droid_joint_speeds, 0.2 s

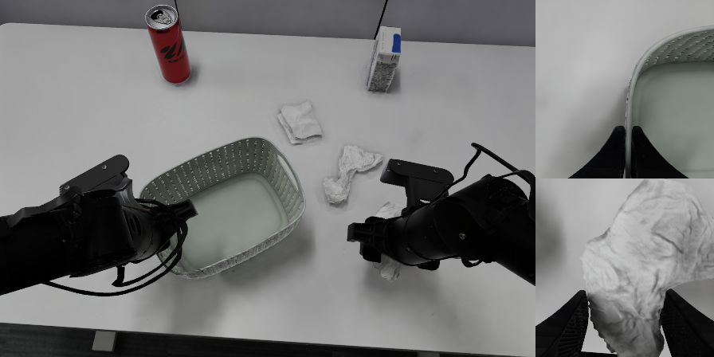R joints 33 81 -41 2 41 33, 219 -157 101, 16 16 -97, -3 -99 -17, 46. L joints -50 79 -40 25 47 -95, 209 158 116, 32 5 -95, 52 -85 13, 3. Camera 24 -12 678, 45 3 -89, 8 -100 0

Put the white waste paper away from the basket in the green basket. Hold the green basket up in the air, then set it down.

[0.02, -0.01, 0.00, 0.00, 0.01, 0.02, 0.98, -0.02, 0.02, -0.02, 0.03, 0.02, -0.01, 1.00]
